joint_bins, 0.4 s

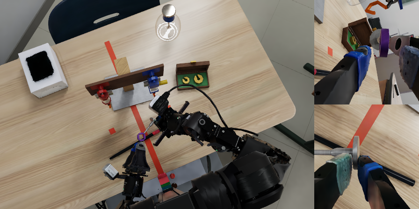R joints -1 33 -31 116 35 -10 -59, 240 -49 144, 41 41 -81, 50 -85 -17, 4. L joints 20 -27 49 82 -68 -32 -36, 193 29 140, 86 -51 0, -18 -31 94, 25. Camera 76 21 1105, 21 -9 -97, -39 -92 0

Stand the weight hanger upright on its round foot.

128 128 128 128 128 128 128 0 122 134 128 126 123 132 133 68
